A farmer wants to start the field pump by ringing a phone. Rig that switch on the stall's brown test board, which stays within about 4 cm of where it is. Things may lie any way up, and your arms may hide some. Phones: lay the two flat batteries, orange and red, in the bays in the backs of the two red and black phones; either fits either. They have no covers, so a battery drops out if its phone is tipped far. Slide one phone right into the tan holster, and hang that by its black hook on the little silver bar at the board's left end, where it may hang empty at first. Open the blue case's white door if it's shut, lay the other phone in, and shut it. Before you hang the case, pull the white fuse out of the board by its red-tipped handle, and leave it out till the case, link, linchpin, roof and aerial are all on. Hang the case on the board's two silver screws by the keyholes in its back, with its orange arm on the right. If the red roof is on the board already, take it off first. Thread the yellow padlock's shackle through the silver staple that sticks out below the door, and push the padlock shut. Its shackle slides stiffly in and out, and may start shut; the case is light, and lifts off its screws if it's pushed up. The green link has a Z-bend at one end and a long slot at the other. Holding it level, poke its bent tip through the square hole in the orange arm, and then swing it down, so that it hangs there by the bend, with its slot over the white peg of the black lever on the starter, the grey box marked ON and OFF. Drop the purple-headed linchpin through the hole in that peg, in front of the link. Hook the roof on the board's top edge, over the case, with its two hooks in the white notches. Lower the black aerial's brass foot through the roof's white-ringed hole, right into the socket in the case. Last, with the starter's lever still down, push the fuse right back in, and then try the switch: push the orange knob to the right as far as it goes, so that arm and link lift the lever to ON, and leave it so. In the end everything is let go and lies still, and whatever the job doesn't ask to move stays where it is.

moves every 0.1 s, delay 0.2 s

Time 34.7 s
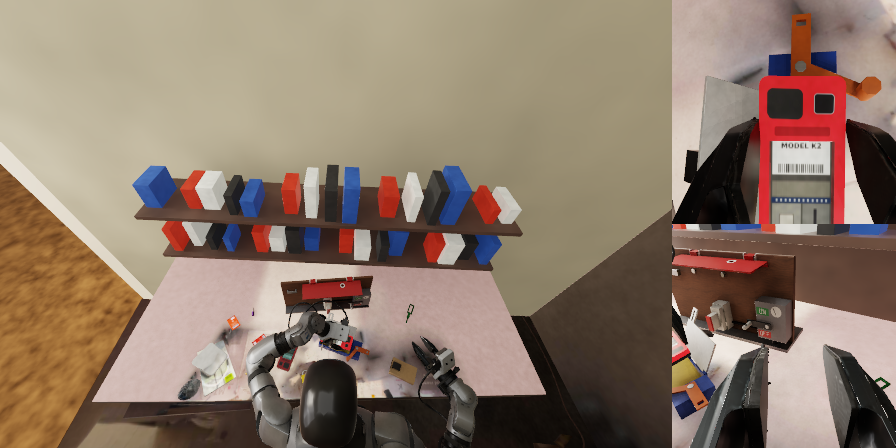C545 R573713328449506586586501551030e577722248 L517741334564576493471516405047e451713312

L499508504
L499507503
L500507502
L500507503501499501490
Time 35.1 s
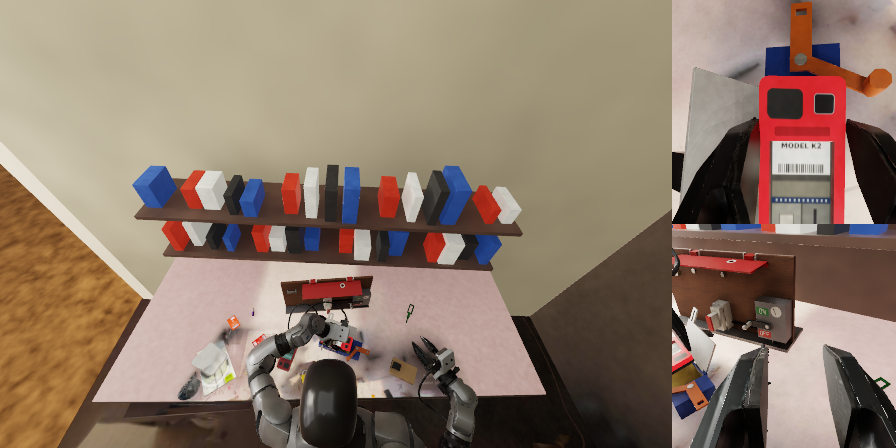C545 R573713328449507586586501551030e577722248 L517744334564576493472515405047e451714311

L500504503
L498504502
L497504501
L497503501
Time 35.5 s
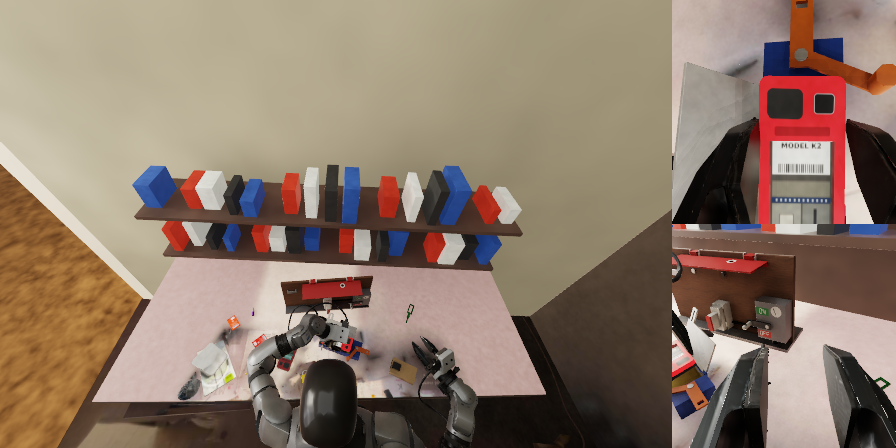C545 R573713328449507586586501551030e577722248 L518746335564577494472516405047e451715311

L496501501
L495501500
L496501500
L497501501497501501490
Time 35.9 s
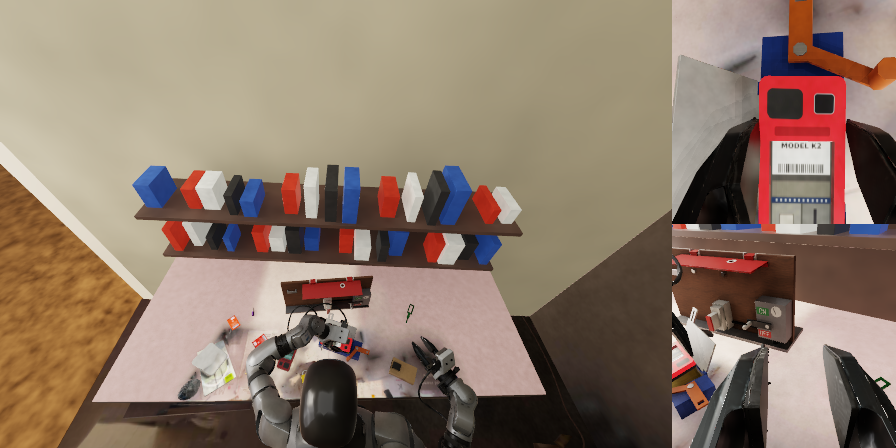C545 R573713328449507586586501551030e577722248 L517747335564577494472515405047e451716311

L498501502495501501490
L498502502492501502490
L499502502492501503490
L499502502493501503490
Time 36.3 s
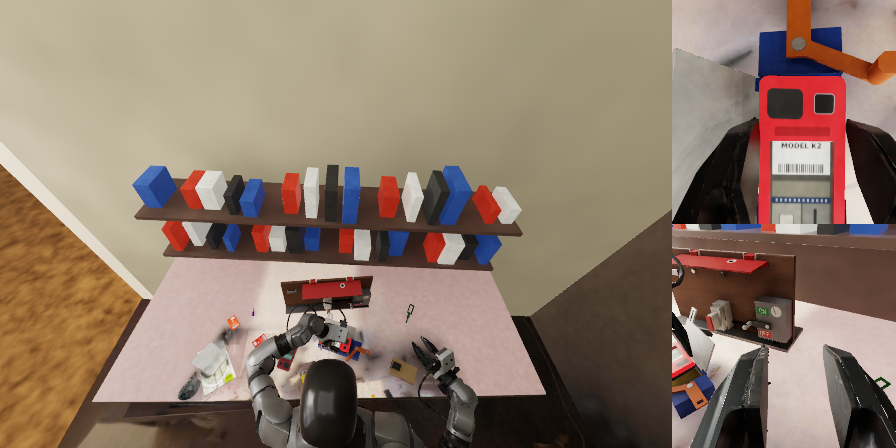C545 R573713328449507586586501551030e577722248 L516748335563577490471511405047e451715311

L499503502494501503490
L499503502496501503490
L499502502498500504490
L499502502500500504490
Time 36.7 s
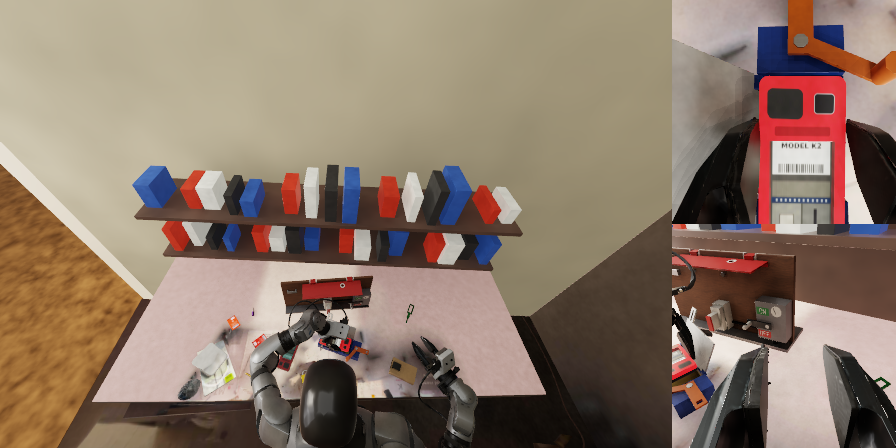C545 R573713328449507586586501551030e577722248 L516749335560578484470503405047e454715313

L499502501500500505490
L499503502501500505490
L499503502502500505490
L499502502501500503490
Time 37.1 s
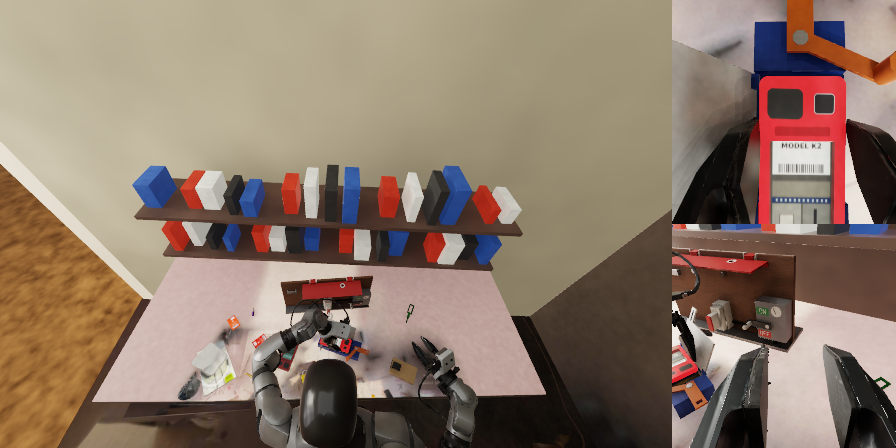C545 R573713328449507586586501551030e577722248 L516750335556581482469500405047e455714314

L499500502
L499499502
L499498502
L499498502
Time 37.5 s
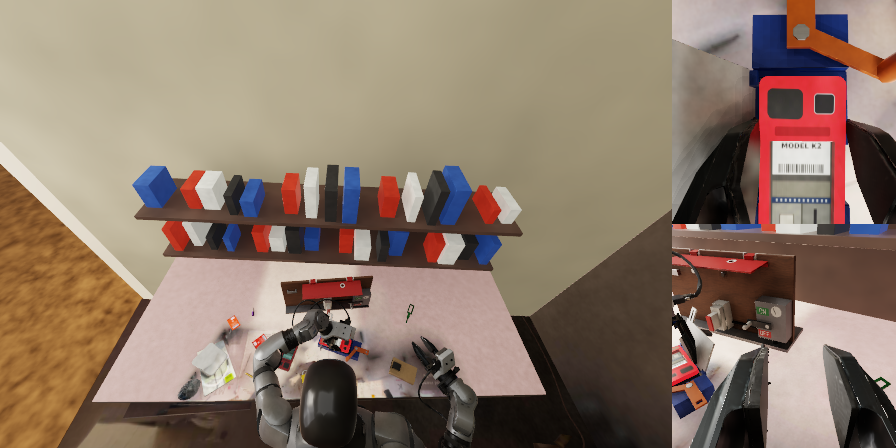C545 R573713328449507586586501551030e577722248 L516751335554582483469500405047e456713314

L499499502
hold
hold
hold
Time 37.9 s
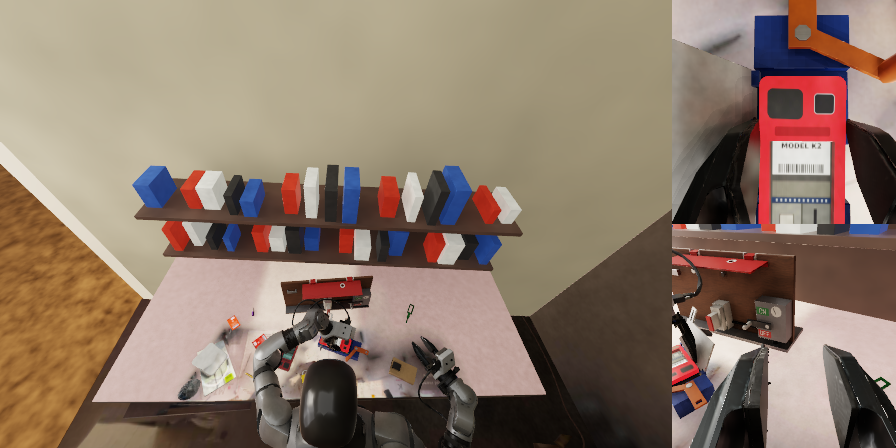C545 R573713328449507586586501551030e577722248 L516750335554582483469500405047e456713314

hold
L498500501
L497500501
L497500501
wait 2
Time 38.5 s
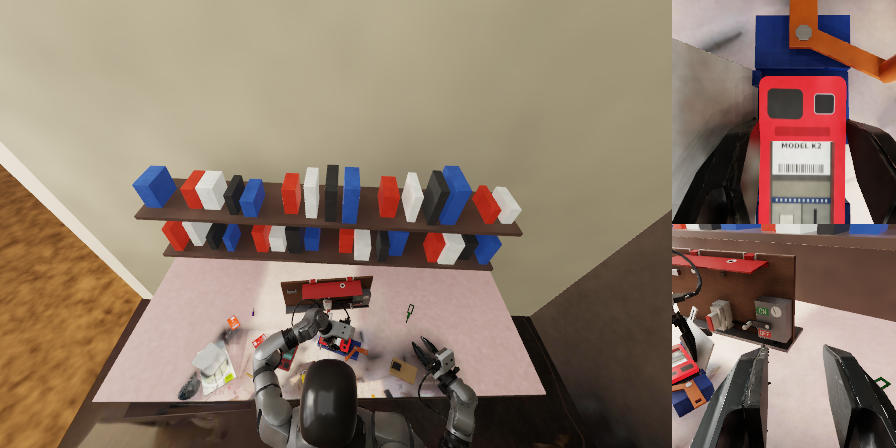C545 R573713328449507586586501551030e577722248 L516750336554582483469501405047e456713314

hold
L499500500500499500514
L499500500500499500506
hold
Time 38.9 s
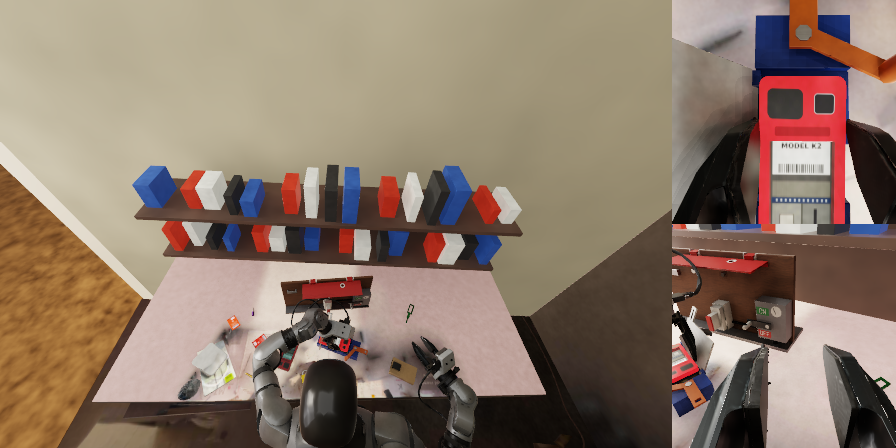C545 R573713328449507586586501551030e577722248 L515750336554583483469500405050e455713314

hold
hold
hold
hold
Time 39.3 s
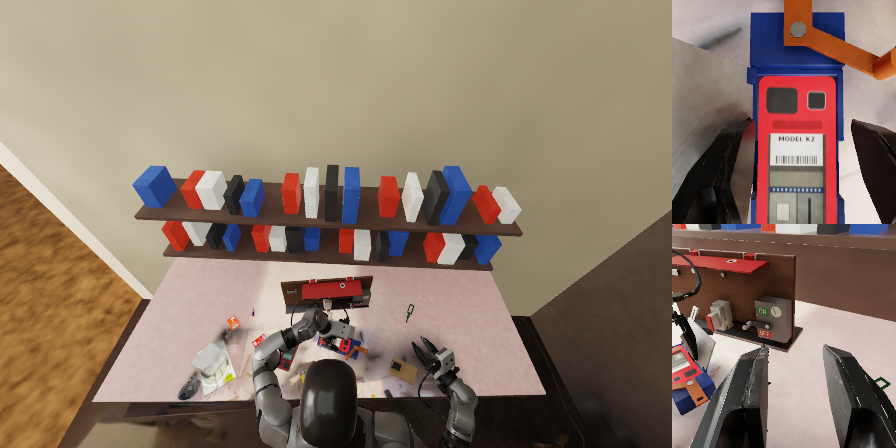C545 R573713328449507586586501551030e577722248 L515750336554583483470500405053e455713314

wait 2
L501494499
L500488498
L500483498
L500482497
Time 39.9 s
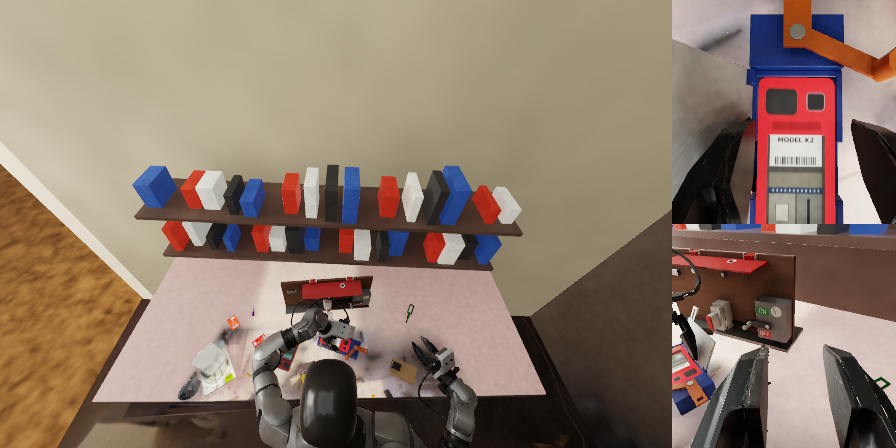C545 R573713328449507586586501551030e577722248 L515749336554583484470501405053e455712314

L500482497
L500488498
L500493499
L500497499
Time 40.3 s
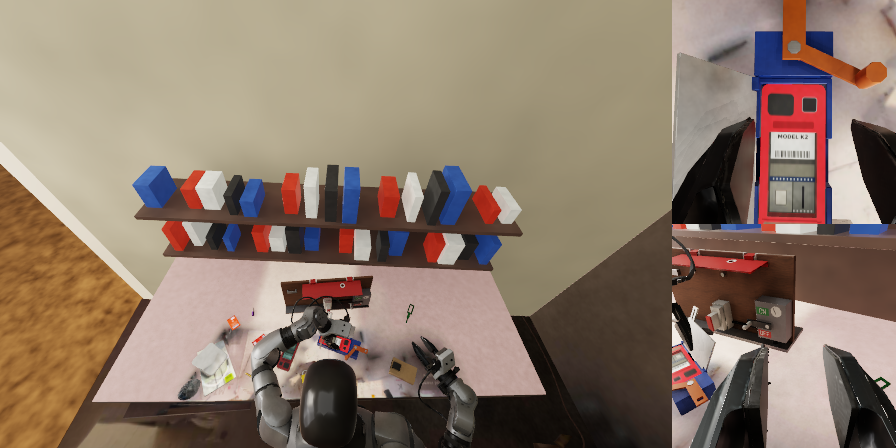C545 R573713328449507586586501551030e577722248 L515744335554583484470501405053e455710315

L500498499
L500498500
L500498500
hold
